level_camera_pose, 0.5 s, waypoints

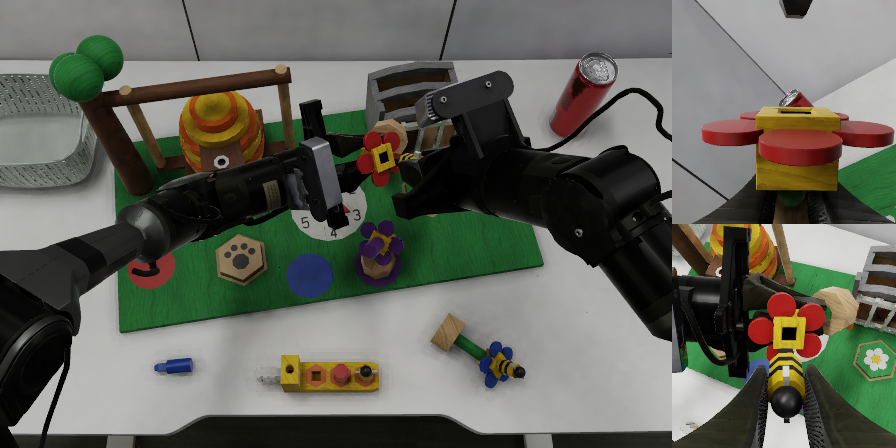R 81 567 318, -47 71 52, 84 17 52, 18. L 51 652 389, 89 16 42, 22 66 -72, 15. Camera 889, 0 91 41, 100 0 0
R520642329453571552584517552018 L513663347589516542522566428015

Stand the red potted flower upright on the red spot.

R513657299464590525559501581000 L513663347589515542523566428000
